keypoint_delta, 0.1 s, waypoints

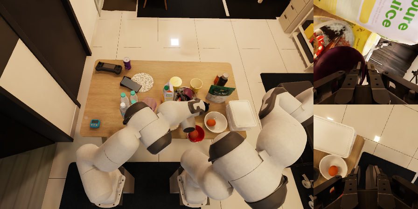R 623 892 340, 1 100 1, 37 0 -93, 26. L 206 1105 654, 0 32 95, -43 -86 29, 9. Camera 1257, 2 89 45, 100 -2 0

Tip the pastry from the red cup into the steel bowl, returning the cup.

R501500500498499505501499497 L523441541485575467471557461
